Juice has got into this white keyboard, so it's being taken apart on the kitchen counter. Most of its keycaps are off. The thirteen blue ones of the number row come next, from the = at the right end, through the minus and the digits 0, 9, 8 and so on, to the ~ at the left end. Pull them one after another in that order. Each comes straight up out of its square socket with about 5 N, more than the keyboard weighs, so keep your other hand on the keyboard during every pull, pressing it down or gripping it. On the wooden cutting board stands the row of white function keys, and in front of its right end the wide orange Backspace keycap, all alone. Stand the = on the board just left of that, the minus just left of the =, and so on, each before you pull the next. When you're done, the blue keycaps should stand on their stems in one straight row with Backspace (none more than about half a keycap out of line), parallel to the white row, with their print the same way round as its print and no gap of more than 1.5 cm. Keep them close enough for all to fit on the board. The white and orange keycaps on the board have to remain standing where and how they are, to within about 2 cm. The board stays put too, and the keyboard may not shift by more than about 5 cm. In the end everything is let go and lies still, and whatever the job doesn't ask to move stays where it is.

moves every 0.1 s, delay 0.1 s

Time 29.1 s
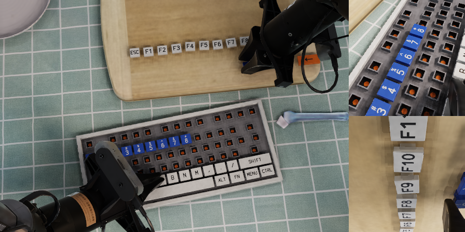C571 R523710343451587492511498401022 L489712297568558546556501417000

R500486500 L496507497498500503500
R488484486500499500515 L496507497498500503500
R477485472499497500515 L496507497498500503500
R456491447499494499507 L496507497497499503500
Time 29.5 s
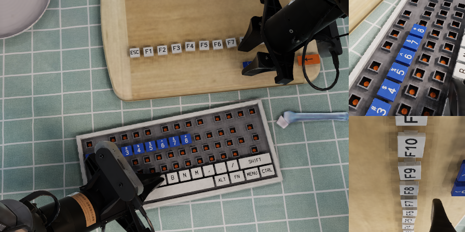C571 R522707343451587494511499401039 L489712297568558546556501417000

R439498428498492499500 L496507497497499503500
R437502427499493499500 L496507497497499503500
R444504434499495500500 L496507497498500503500
R464508457 L496507497498500503500
